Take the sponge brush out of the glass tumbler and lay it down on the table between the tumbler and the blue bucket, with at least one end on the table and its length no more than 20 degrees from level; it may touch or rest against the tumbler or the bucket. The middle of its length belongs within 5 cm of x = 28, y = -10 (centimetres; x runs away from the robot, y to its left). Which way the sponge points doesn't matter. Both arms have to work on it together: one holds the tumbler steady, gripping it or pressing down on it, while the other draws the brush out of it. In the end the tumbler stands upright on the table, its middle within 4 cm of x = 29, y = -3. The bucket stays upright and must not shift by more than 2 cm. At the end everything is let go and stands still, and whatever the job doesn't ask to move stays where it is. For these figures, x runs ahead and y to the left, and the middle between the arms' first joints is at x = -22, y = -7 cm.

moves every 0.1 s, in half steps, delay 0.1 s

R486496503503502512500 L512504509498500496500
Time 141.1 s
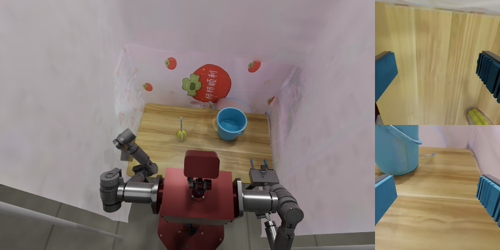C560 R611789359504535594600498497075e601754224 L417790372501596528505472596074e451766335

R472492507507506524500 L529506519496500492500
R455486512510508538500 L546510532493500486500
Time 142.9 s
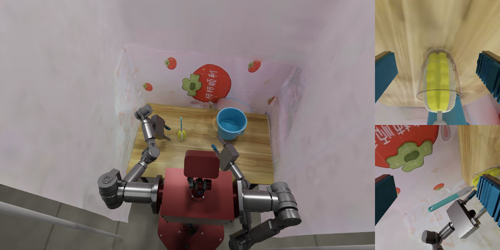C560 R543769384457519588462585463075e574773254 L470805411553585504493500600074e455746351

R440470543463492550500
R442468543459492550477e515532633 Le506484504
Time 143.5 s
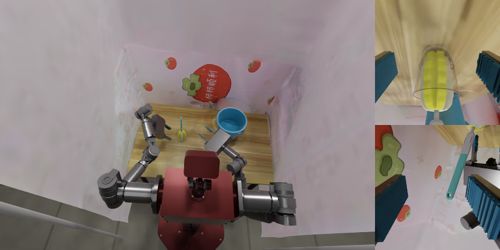C560 R524762396438530572433526431054e576781292 L471805412554584504493500600074e455744352

R473480523473496519500e516488579
R483486517483498513500
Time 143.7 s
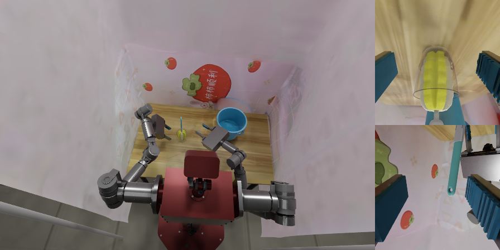C560 R520759399433532567432510427054e577779302 L471805412554584504493500600074e455744352

R489490513488500509500
R494494506492500504500e517498523
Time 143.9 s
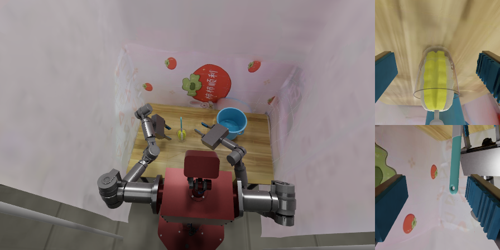C560 R518759401432534565432503427054e578778307 L471805412554584504493500600074e455744352

R498494500e523502513
R502498502
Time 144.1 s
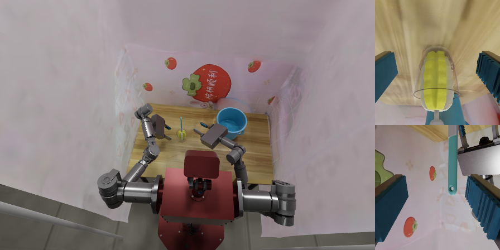C560 R518759401431535564432500427054e578778308 L471805412554584504493500600074e455743352

R500496502
R500496502
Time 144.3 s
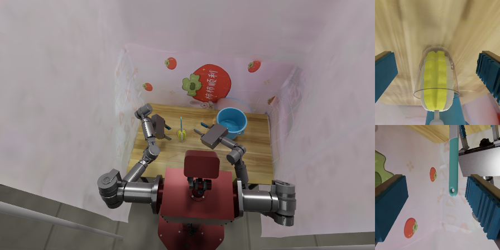C560 R518759401432536564432501427054e579778309 L471805412554584504493500600074e455743352

hold
hold
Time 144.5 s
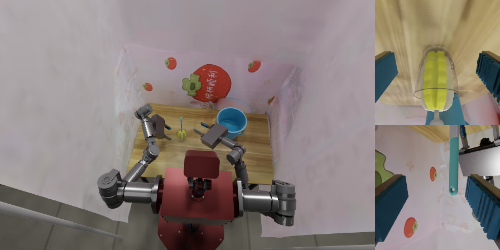C560 R518759401432535564432501427054e579778309 L471805412554584504493500600074e455743352

hold
L514512501502500492500
L526524501501500484500
L542534500501500478500
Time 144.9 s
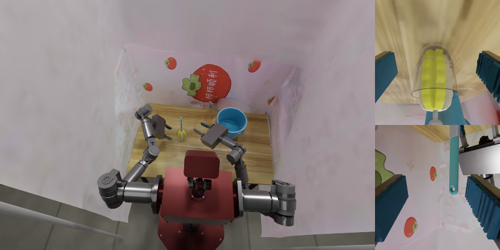C560 R518759401432535564432501427054e579778309 L473807412557582505493499600074e455744352

L552538503501500472500
L556534503500500470500e478504507
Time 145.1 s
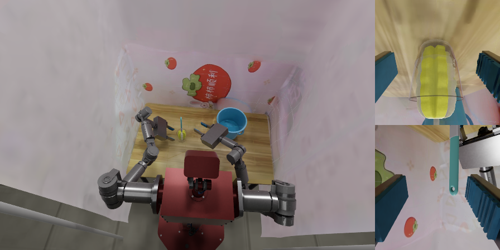C560 R518759401432535564432501427054e579778309 L479812412567574505493500600074e452746352

L556530505502500470500e476502509
L552526503501500476500
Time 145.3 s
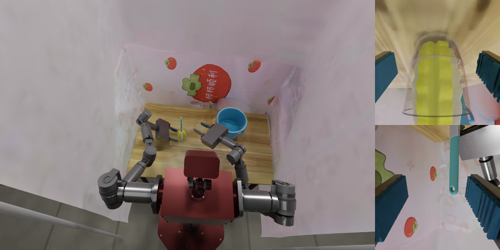C560 R518759401432535564432501427054e579778309 L484815412573568505494500600074e450747352

L542522502499498484500
L530516502500500492500
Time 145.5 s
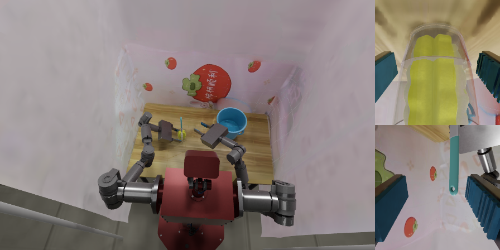C560 R518759401431535564432501427054e579778309 L491818413579561505493500600074e447748353

L522510501
L510504501500498500478e506488504
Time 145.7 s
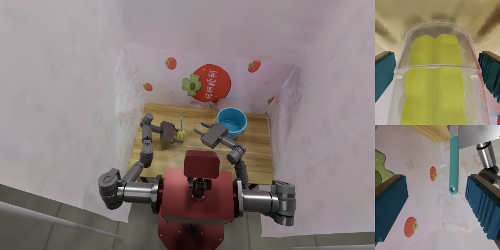C560 R518759401431535564432501427054e579778309 L493819413579561505494500600074e446748353

L502502502500498500478e506488506
L502500500500500500485
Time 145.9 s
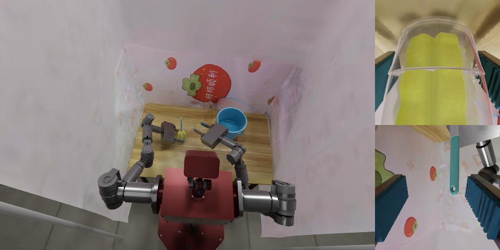C560 R518759401431535564432501427054e579778309 L494819413580560505493500600067e447748353

L500500500500500500485
L500500500500500500485
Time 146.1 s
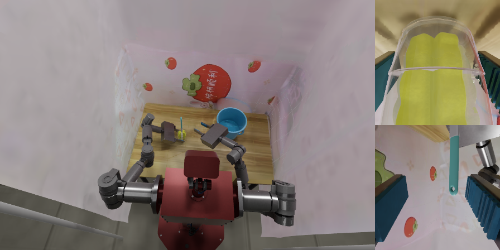C560 R518759401431535564432501427054e579778309 L494819413580560505493500600067e447747353

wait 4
L504494500
L510486499
L522488499
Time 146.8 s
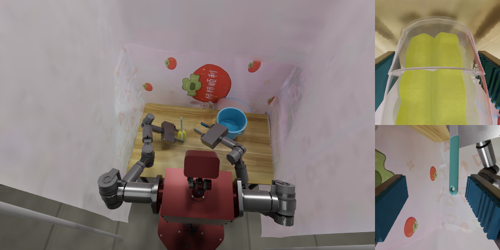C560 R518759401431535564432501427054e579778309 L494819413579561505493500600067e448747353

L530492500
L532494500
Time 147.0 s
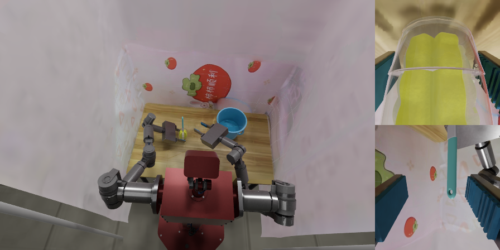C560 R518759401431535564432501427054e579778309 L497818413579561506493500600067e450746353

L534498500e520486497
L534502500e516488499
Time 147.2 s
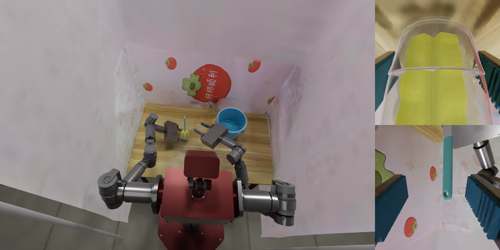C560 R518759401431535564432501427054e579778309 L500817413579561506493500600067e451745352

L532504500500498500490
L522510499
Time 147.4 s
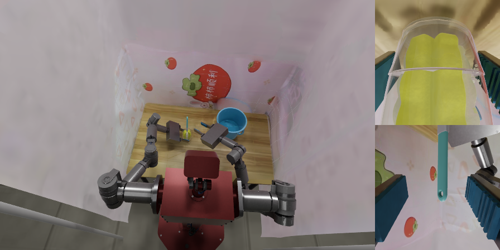C560 R518759401431535564432501427054e579778309 L504818413579561506493500600067e453744352

L516514499
L506508500
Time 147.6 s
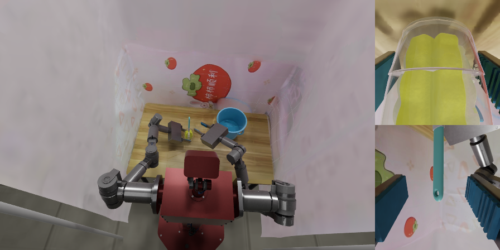C560 R518759401431535564432501427054e579778309 L506818413579561506493499600067e453745352

hold
hold
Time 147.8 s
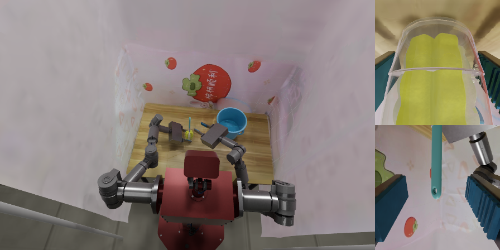C560 R518759401431535564432501427054e579778309 L507819413579561506493500600067e453745352

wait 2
R487506513
R473512525
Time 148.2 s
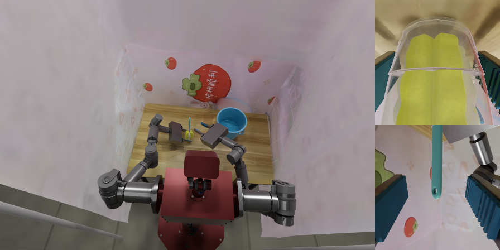C560 R517759402431535564432500427054e579778309 L507819413579561506493500600067e453745352

R460518536e515496523
R450522545502500502500e520492531
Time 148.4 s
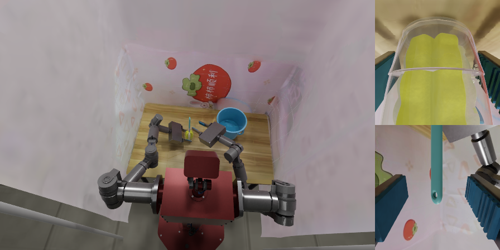C560 R512761406431535564432500427054e579777312 L507819413579561506493500600067e453745352

R456522542
R462518536
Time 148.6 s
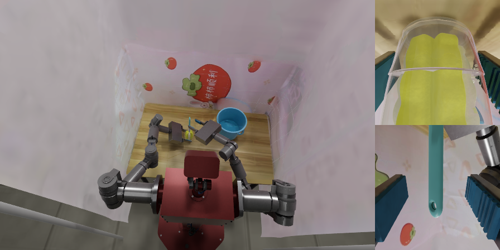C560 R508763410431534564432500427054e580776314 L506819413579561506493500600067e453745352

R471512526500500500484e516490529
R479508517500500500484e528492529
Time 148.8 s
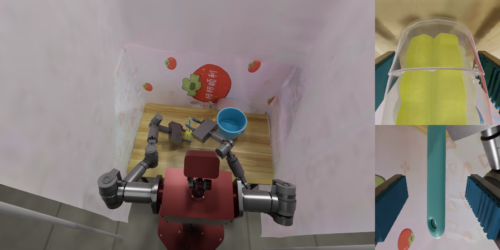C560 R504765413431534564432500427048e580775316 L506819413579561506493500600067e453745352

R495506512502500498460
R500502502500500500460
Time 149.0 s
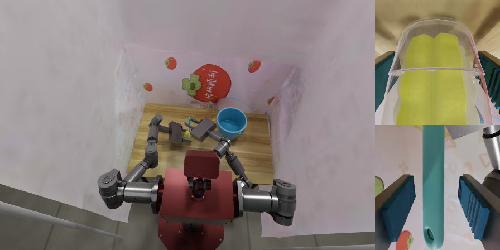C560 R502766415431534564432500427029e582775319 L506819413579561506493500600067e453745352

R500500500500500500482
R500500500500500500485
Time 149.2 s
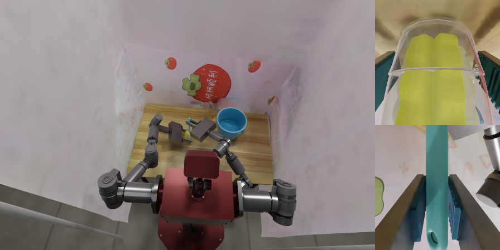C560 R502766415431534564432500427016e582774319 L506819413579561506493500600067e453745352

R500500500500500500486
R500500500500500500486
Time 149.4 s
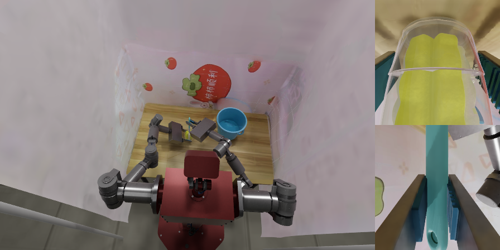C560 R502766415431534564432500427014e582774319 L506819413579561506493500600067e453745352

R500500500500500500487
R500484500
R500470500
R500452500
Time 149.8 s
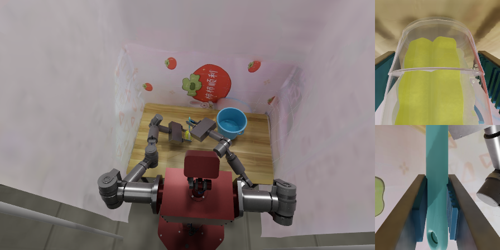C560 R502764415431534564432500427014e582773321 L507819413579561506493500600067e453745352

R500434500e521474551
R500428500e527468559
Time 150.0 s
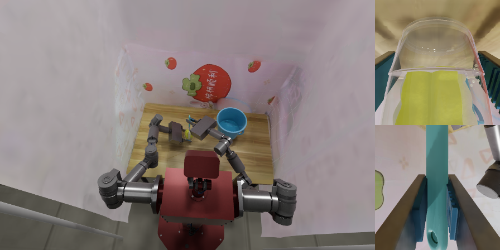C560 R502756415431534564432500427010e583771325 L507819413579561506493500600067e453745352

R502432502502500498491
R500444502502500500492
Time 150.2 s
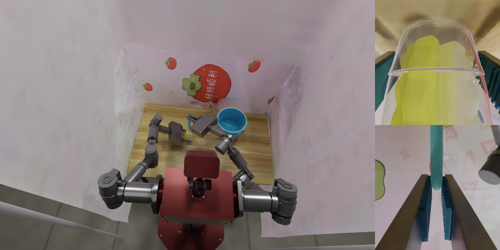C560 R503751415432534564431500427005e585768329 L507819413579561506493500600067e453745352

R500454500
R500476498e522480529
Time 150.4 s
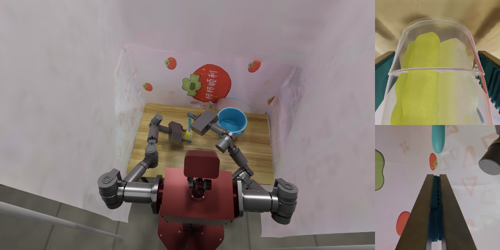C560 R503745416432534564432501427000e585766333 L507819413579561506493500600067e453745352

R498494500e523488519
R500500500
